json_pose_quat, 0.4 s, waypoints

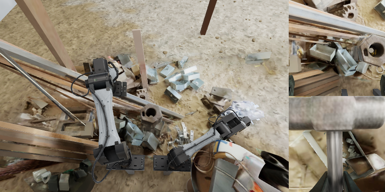R 282 -570 148, 25 -3 -97, -19 -98 -1, 17. L 277 177 667, 48 0 -88, 0 -100 0, 98. Camera -170 -1 1298, 55 3 -83, 3 -100 -2
{"right": {"position": [0.282, -0.570, 0.148], "rotation": [0.005, 0.987, -0.094, 0.128], "gripper": 0.017}, "left": {"position": [0.277, 0.177, 0.667], "rotation": [0.001, 0.968, -0.001, 0.249], "gripper": 0.098}}

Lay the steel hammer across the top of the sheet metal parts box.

{"right": {"position": [0.290, -0.569, 0.108], "rotation": [0.024, 0.982, -0.096, 0.163], "gripper": 0.000}}
